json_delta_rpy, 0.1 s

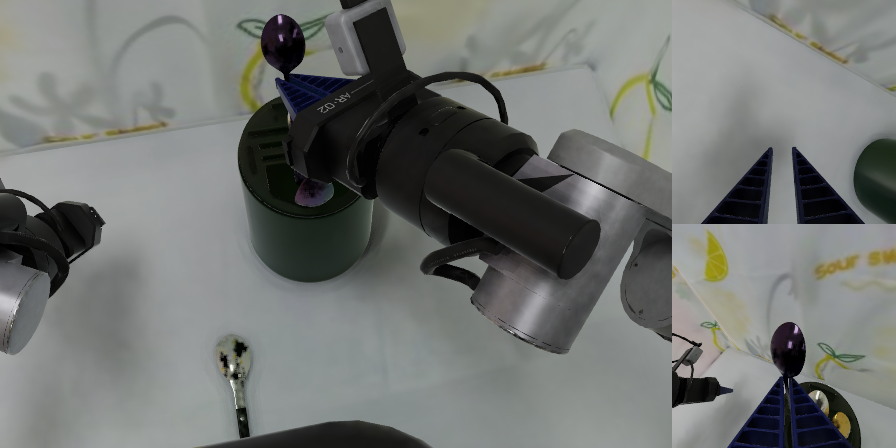R 457 -85 353, 77 51 -38, 47 -86 -19, 8. L 451 172 108, 49 -5 -87, 37 -89 26, 21. Camera 134 -59 878, 34 -7 -94, -19 -98 1

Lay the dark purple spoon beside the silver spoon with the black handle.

{"right": {"position": {"x": -6.4, "y": 12.9, "z": -4.4}, "rotation": {"roll": -0.3, "pitch": 1.7, "yaw": -0.4}, "grip": 0.00}, "left": {"position": {"x": 4.7, "y": 3.4, "z": 0.9}, "rotation": {"roll": 0.2, "pitch": -0.2, "yaw": 1.1}, "grip": 0.20}}
